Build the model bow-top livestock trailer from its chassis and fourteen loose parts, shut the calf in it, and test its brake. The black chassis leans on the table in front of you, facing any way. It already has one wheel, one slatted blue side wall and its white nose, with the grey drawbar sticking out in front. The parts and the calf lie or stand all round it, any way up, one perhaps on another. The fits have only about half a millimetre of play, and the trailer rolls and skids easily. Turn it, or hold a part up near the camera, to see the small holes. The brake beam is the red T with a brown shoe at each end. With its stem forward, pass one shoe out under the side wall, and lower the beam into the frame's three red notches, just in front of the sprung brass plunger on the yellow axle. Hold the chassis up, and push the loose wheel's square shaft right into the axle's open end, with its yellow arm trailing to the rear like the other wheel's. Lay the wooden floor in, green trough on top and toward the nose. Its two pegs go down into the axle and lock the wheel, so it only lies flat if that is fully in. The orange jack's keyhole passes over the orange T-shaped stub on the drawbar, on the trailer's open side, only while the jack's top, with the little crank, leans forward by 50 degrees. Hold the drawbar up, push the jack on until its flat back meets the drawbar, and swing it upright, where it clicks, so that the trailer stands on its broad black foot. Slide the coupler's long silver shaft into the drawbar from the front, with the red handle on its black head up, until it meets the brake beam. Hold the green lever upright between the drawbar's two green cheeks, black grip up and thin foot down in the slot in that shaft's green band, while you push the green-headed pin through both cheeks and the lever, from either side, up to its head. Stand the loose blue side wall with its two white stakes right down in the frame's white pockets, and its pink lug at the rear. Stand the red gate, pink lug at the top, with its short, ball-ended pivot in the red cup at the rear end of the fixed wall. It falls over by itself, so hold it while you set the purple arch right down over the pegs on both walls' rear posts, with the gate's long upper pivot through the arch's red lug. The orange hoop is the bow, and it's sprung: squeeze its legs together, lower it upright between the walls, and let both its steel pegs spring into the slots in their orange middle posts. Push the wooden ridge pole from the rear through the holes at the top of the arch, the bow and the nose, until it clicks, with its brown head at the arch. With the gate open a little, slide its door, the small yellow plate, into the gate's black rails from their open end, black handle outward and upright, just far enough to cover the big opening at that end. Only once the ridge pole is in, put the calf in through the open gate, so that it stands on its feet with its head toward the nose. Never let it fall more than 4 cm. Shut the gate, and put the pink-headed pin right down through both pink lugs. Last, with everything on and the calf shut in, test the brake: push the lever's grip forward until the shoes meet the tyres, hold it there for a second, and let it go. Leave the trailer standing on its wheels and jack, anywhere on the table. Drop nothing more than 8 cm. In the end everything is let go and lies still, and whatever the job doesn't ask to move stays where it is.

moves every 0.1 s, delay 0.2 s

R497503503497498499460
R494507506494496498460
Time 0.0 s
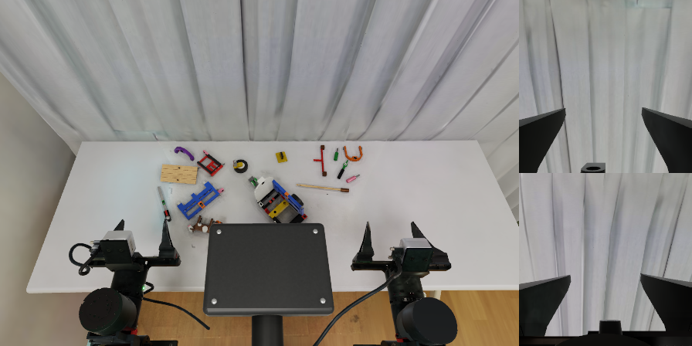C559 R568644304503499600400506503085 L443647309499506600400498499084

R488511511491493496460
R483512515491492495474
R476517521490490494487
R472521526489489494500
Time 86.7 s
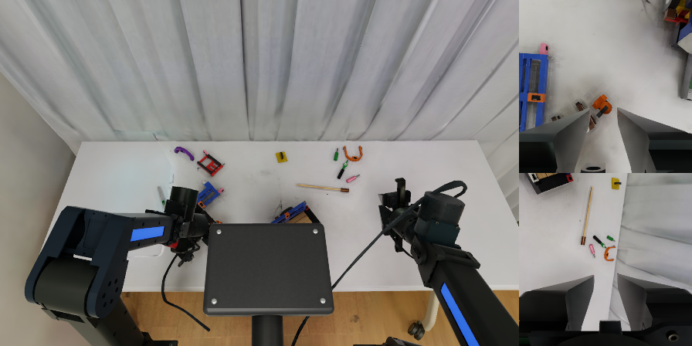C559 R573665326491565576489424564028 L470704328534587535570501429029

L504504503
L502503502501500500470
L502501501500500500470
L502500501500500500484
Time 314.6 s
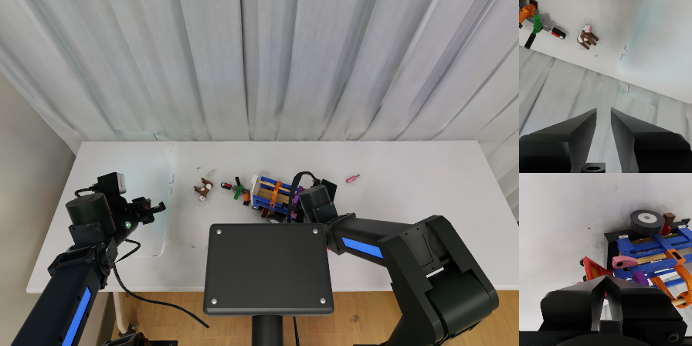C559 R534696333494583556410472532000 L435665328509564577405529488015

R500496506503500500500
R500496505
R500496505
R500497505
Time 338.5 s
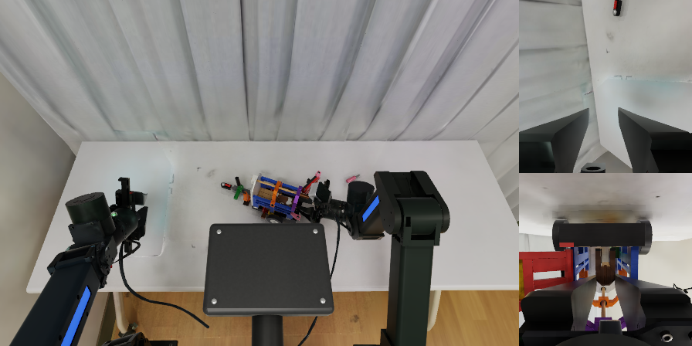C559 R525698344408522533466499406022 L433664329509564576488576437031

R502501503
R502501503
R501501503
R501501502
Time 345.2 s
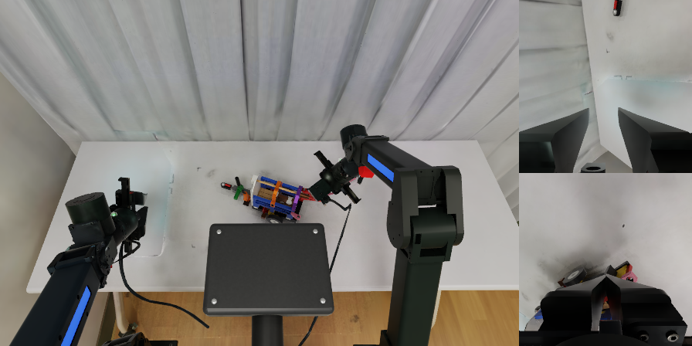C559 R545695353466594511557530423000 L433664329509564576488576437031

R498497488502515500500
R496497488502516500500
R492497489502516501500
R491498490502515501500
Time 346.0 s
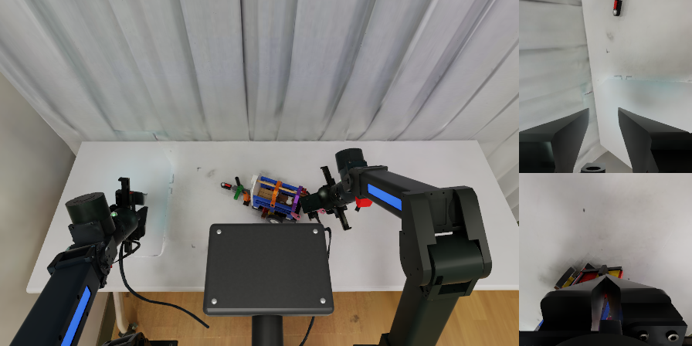C559 R544695341473594522524529408000 L433664329509564576488576437031

R484496498502515501500
R485496500502514501500
R489497501503511501500
R491497502503509501500
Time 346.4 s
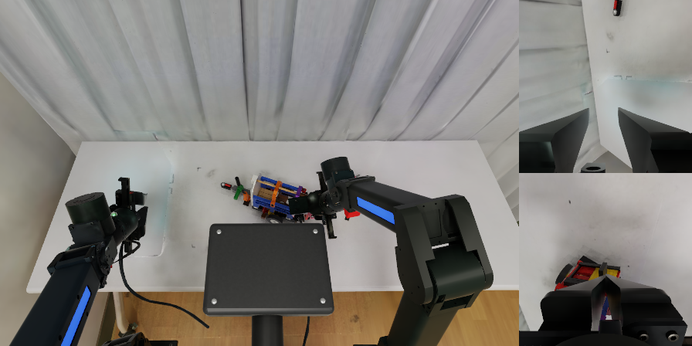C559 R538695337478594527507529405000 L433664329509564576488576437031

R491496503503508501500
R490496504503508501500
R491496504502507502500
R492496504502507502500
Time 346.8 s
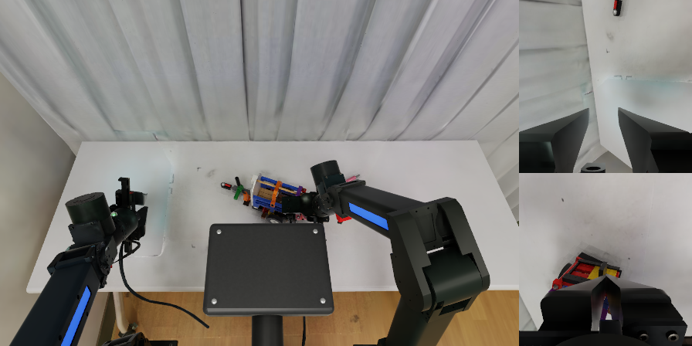C559 R535695336482594530496529404000 L433664329509564576488576437031

R493496505502505501500
R493497505503504501500
R495497505503503501500
R497497504
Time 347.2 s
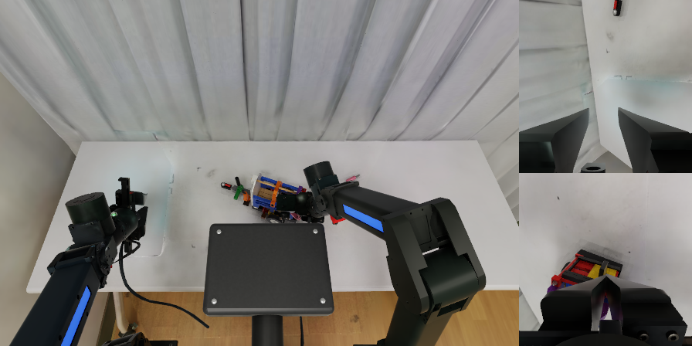C559 R533695336484594531489529405000 L433664329509564576488576437031

R498497504
R498497504
R498497504
R498497504
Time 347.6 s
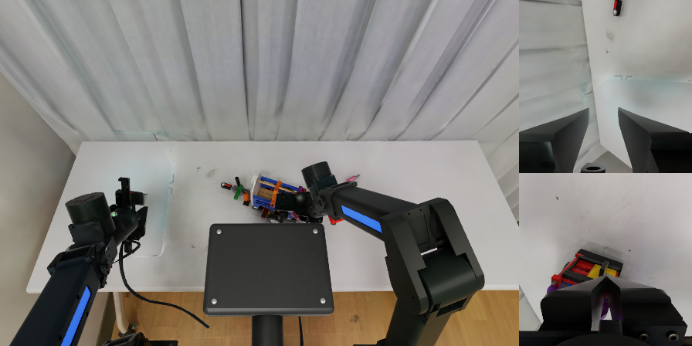C559 R532695336484594531487529405000 L433664329509564576488576437031

R498497503
R499498502
hold
hold
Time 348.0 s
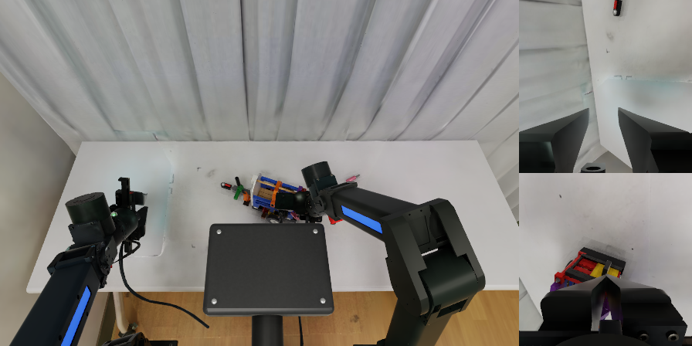C559 R532694337484593533487531406000 L433664329509564576488576437031

hold
R502495501
R504491500
R505488500
R504487499
R504489498
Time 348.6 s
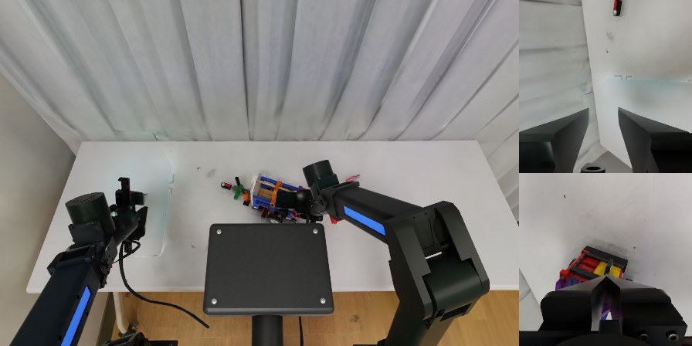C559 R533692337483593534487532406000 L433664329509564576488576437031

R506492498
R511497499498500500530
R515500501498501500530
R519503503498505501521
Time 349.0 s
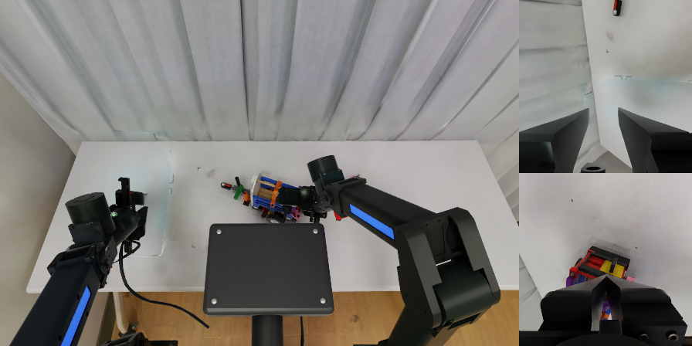C559 R535688337484593534486532406004 L433664329509564576488576437031

R522504505498508501500
R526505508497515502500
R529506510497521503500
R533508512497531503500
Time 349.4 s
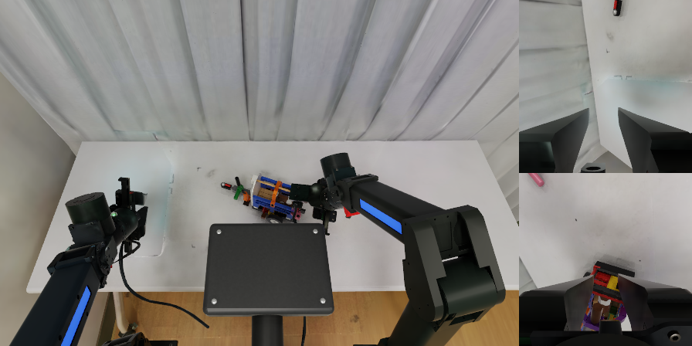C559 R543689340486593534478531407029 L433664329509564576488576437031

R535509514497537504500
R534508516499541504500
R531508515499543505500
R529508515501545505500
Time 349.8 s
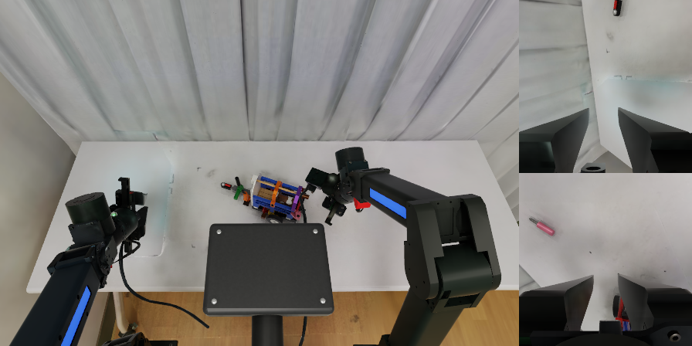C559 R555692345496594535443526422029 L433664329509564576488576437031

R527509515502545504500
R525509515503545504500
R524509515504545504500
R522509514505545504500
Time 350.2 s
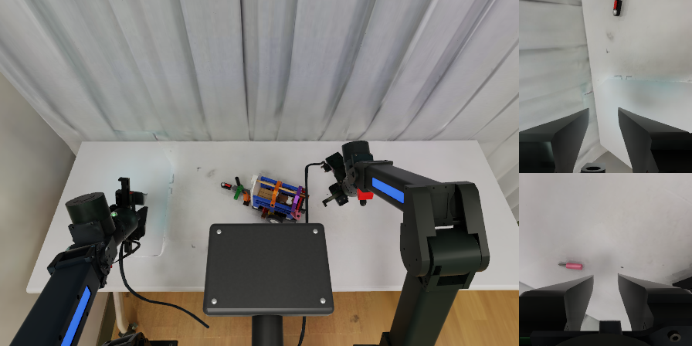C559 R565695351510593535410523464029 L433664329509564576488576437031

R521509513506545503500
R519508513508545503500
R518508514509545502500
R516509514511544502500
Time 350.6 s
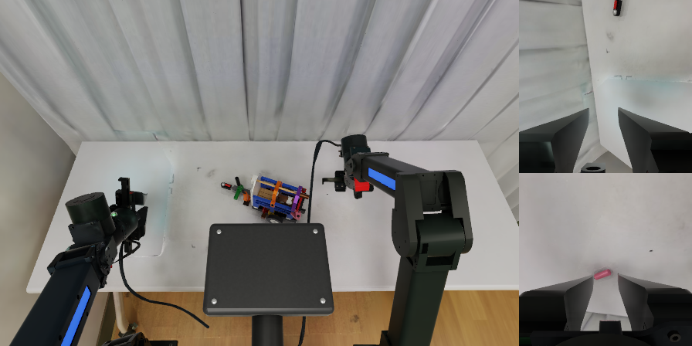C559 R572699357523592532403518519029 L433664329509564576488576437031

R514509513511544501500
R509508512510538500500
R505507510509532499500
R500507507507525499500
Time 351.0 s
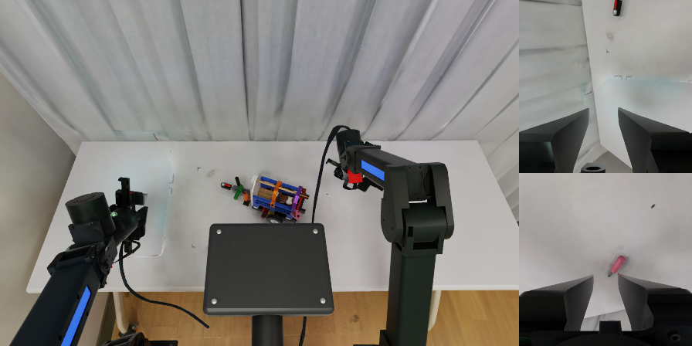C559 R575702363536589529426508567029 L433664329509564576488576437031

R498506506505520498500
R495505504503513498500
R493503501501508498500
R497502499499504497500
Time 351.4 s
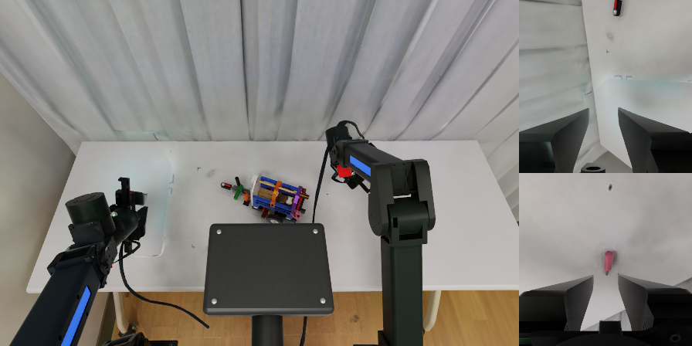C559 R573705368542587526449499586029 L433664329509564576488576437031

R502501497499502497500
R506501496498501497500
R506501496498501497500
R505500497498501497500
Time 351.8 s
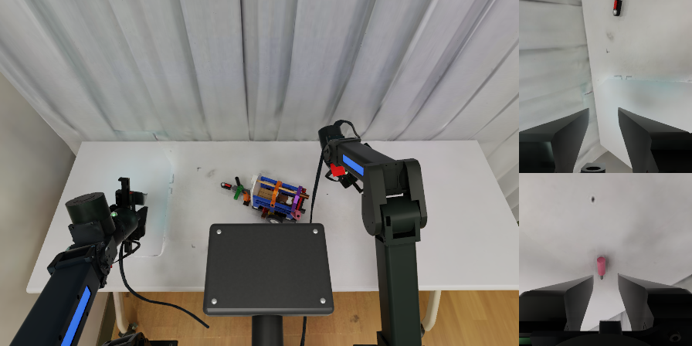C559 R570705368543587525452498588029 L433664329509564576488576437031

R505501497499501497500
R504501498
R503501498
hold
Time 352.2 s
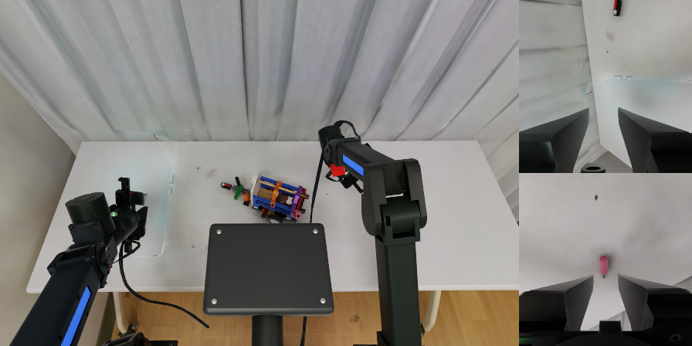C559 R571705368544586525453499588029 L433664329509564576488576437031

hold
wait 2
R502507502
R504513503
R503511502
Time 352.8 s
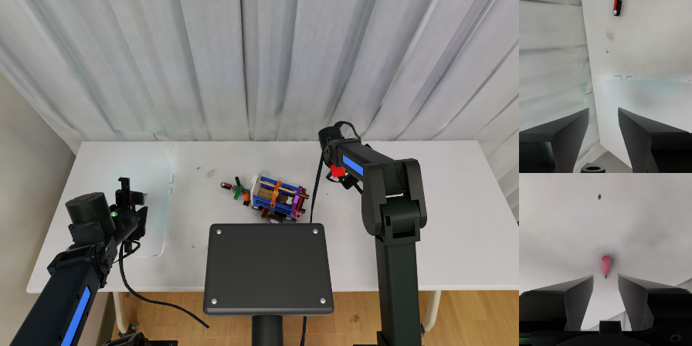C559 R571705367545586524453500588029 L433664329509564576488576437031

R503509503500501500500
R503509504
R503510503
R502506502
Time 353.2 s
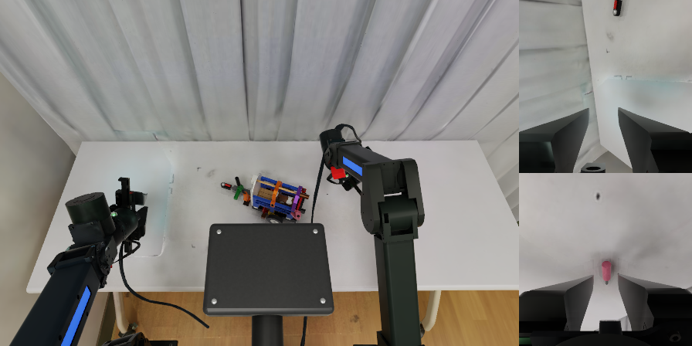C559 R573710368546586524454500589029 L433664329509564576488576437031

R502504503
R502505503
R502506503
R503506503
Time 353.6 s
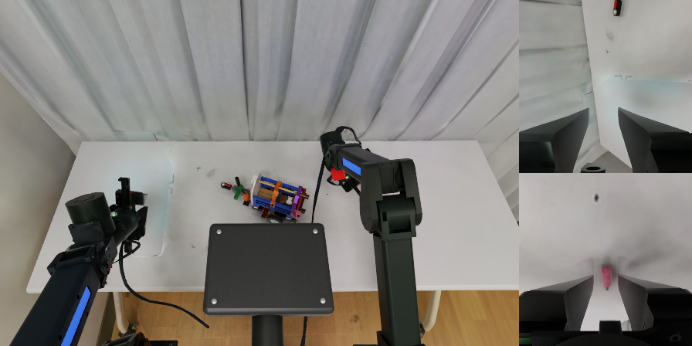C559 R574712369546586523455500589029 L433664329509564576488576437031

R502505503
R501503502500499500470
R500502501500499501470
R498502501499499501484
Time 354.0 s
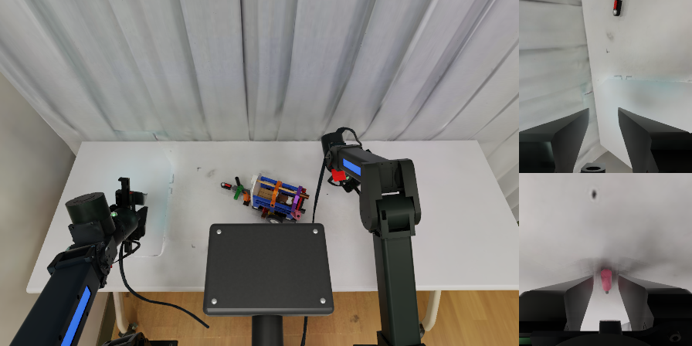C559 R575714369546585523455500589023 L433664329509564576488576437031

R498502500499499501489
R498502499499499501489
R498502499499500501489
R498502499
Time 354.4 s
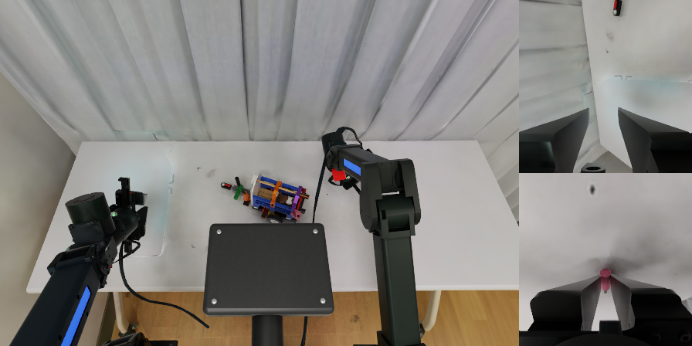C559 R575714370547585524455500589011 L433664329509564576488576437031

R498502499
R498502499
R498502500
R499502500
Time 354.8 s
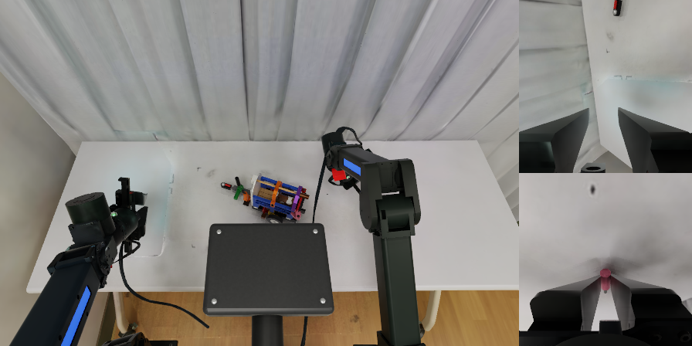C559 R575714370547585523455500589011 L433664329509564576488576437031

R499502499
R499502499
hold
R499494499
R499487499
R499480496501500502490
R501473495503501502490
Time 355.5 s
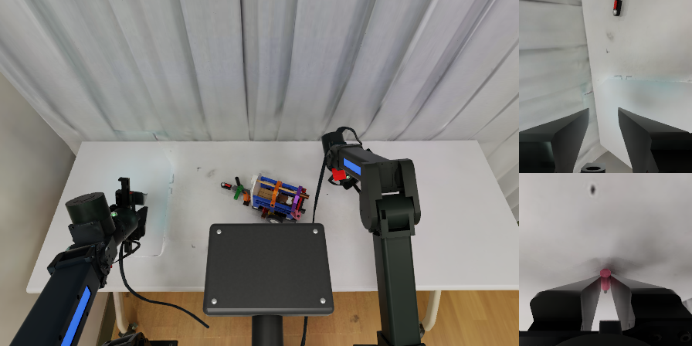C559 R575714369546586523455500589011 L433664329509564576488576437031

R495475484507506510490
R489481471510510518490
R478480460513514528490
R469475457515517534490
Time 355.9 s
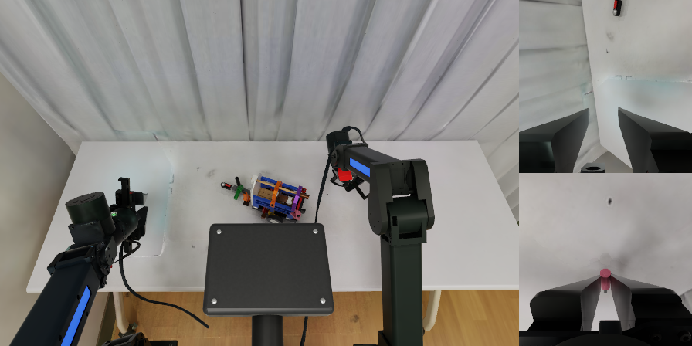C559 R572708362536590523458494590012 L433664329509564576488576437031

R461468459513518537490
R457466461511517537490
R452464464508516538490
R450463466506515540490
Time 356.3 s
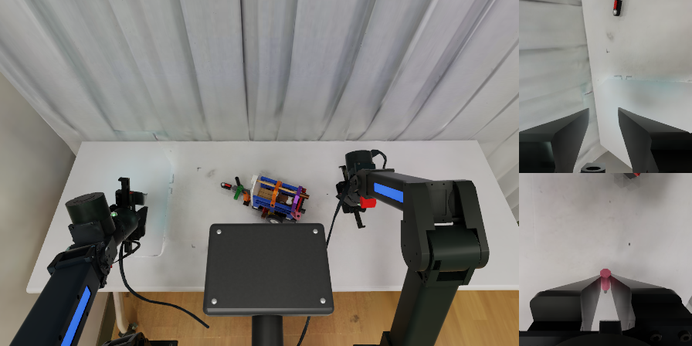C559 R561700342499596529485471595012 L433664329509564576488576437031

R449461474502514542490
R449460479499512543490
R456463491497509541490
R463468500495506538490
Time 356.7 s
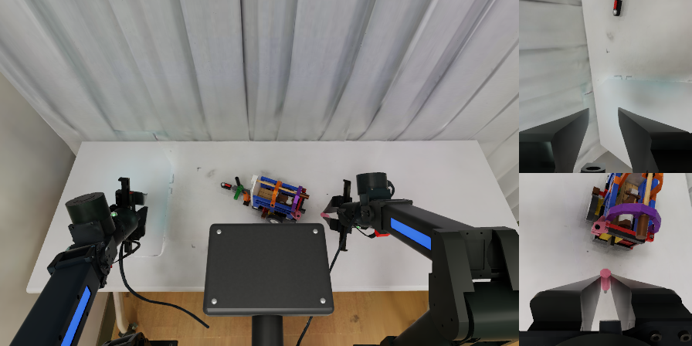C559 R542688327456583533519472594012 L433664329509564576488576437031

R474475510495503530490
R483481514495502524490
R491489514498501515490
R496495512500501509490
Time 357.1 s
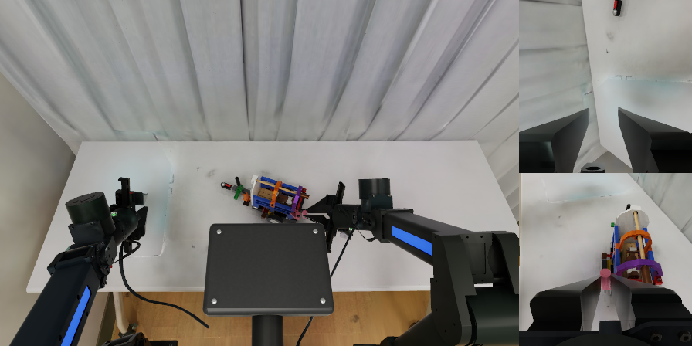C559 R529680325425560529533495594012 L433664329509564576488576437031

R499501509501501504490
R500503506
R500500505503500500490
R500497504503500499490
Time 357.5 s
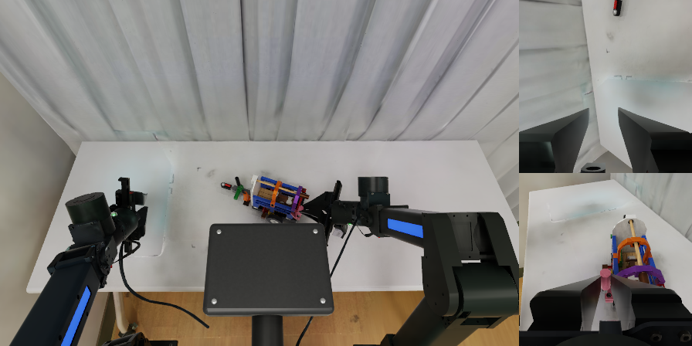C559 R527680328419552528534502594012 L433664329509564576488576437031

R500496503
R501495503
R501495503
R500495503
R501497503
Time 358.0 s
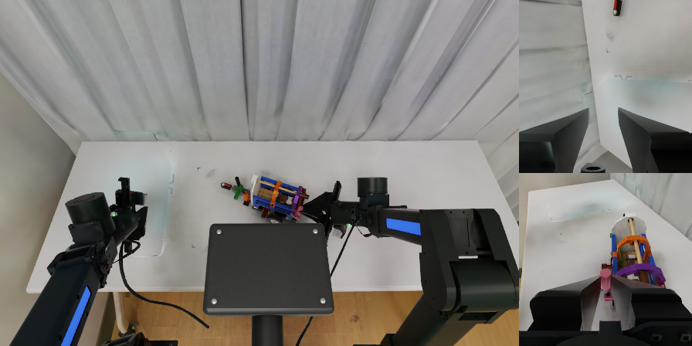C559 R527681328419552528534502594012 L433664329509564576488576437031

R501499502
hold
hold
hold
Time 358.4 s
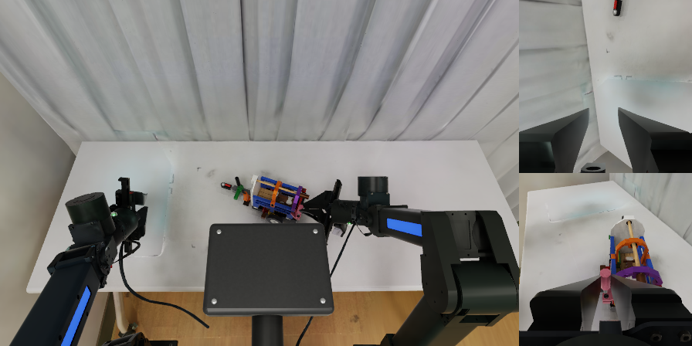C559 R527680328419551529534501594012 L433664329509564576488576437031

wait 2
R499501500
R499502499
R499504499
R499504499
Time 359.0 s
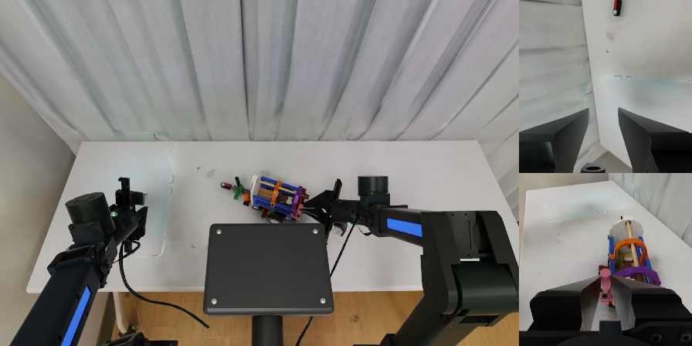C559 R527680329419552529534500594012 L433664329509564576488576437031

R499504499
R499504498500501500490
R499503499
hold
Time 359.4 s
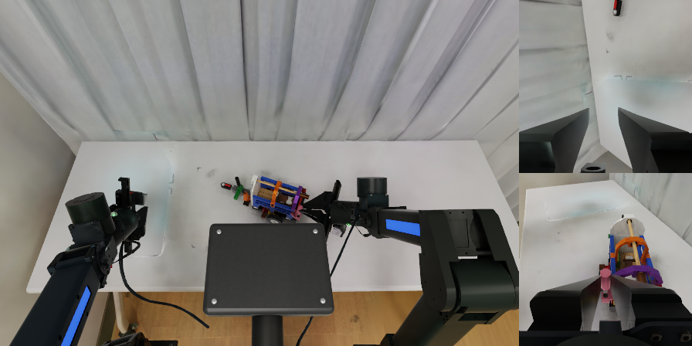C559 R527682328420552530534499594012 L433664329509564576488576437031

hold
hold
hold
R500501500
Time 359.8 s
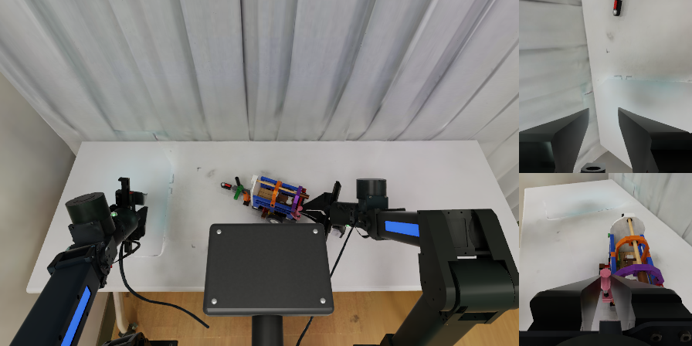C559 R527682328420552530535499594012 L433664329509564576488576437031

R501502500
R501502501
R502502502
R502502502
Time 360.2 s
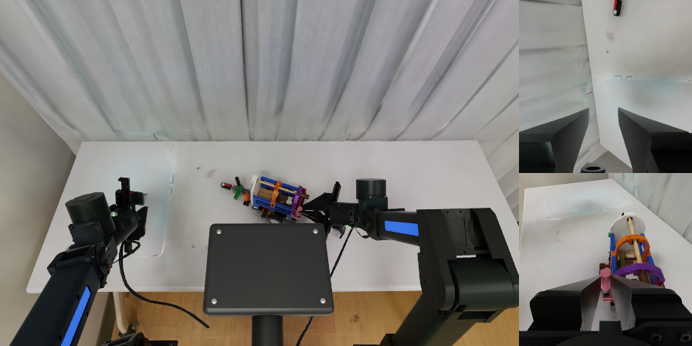C559 R527683328420552530535500594012 L433664329509564576488576437031

R502502502
R501502502
R501501501
R500501501
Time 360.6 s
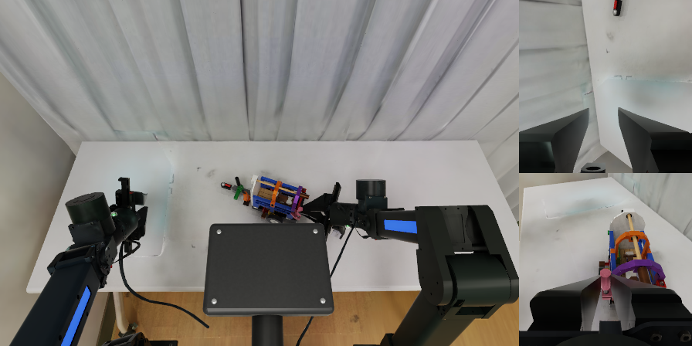C559 R527684328420552530535501594012 L433664329509564576488576437031

R500502500
hold
hold
hold
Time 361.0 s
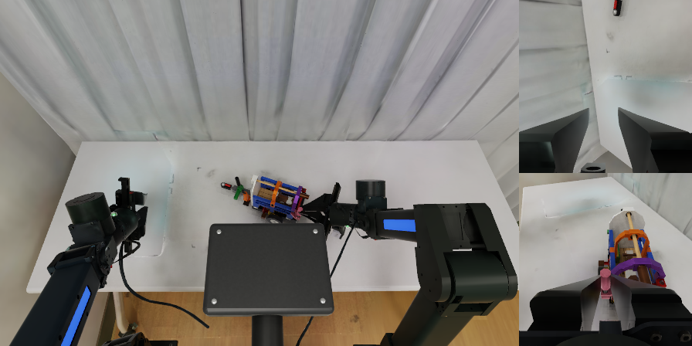C559 R527685329420552530535500594012 L433664329509564576488576437031

hold
R500501500
R500503501
R501504501
R501503500
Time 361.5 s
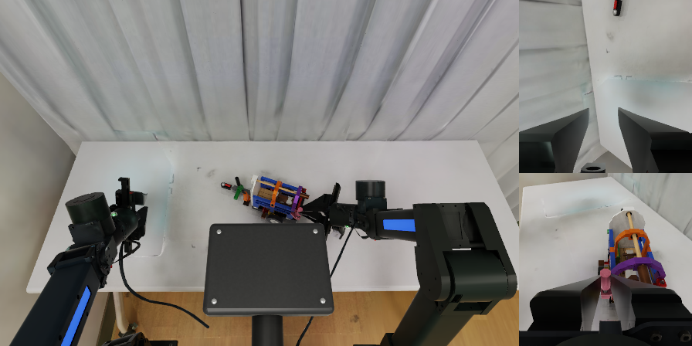C559 R527685329420552530535500594012 L433664329509564576488576437031

R500501500
hold
hold
hold
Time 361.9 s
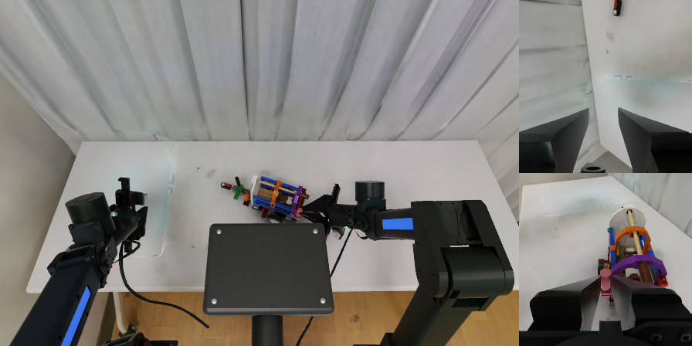C559 R527686329420552530535500594012 L433664329509564576488576437031

R501502501500501500490
R501504501500502500490
R500505501500503500490
R500505501500503499490
R500504501500503499490
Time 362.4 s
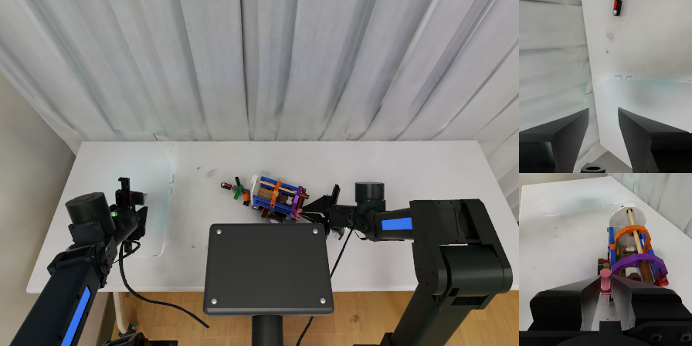C559 R527687329420551531536500593012 L433664329509564576488576437031

R500505501499503499490
R500504501
R500502501
hold
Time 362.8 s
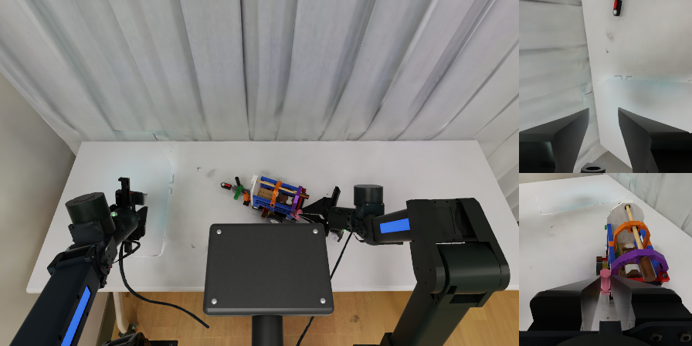C559 R527688329421552533538499592012 L433664329509564576488576437031

hold
hold
hold
hold
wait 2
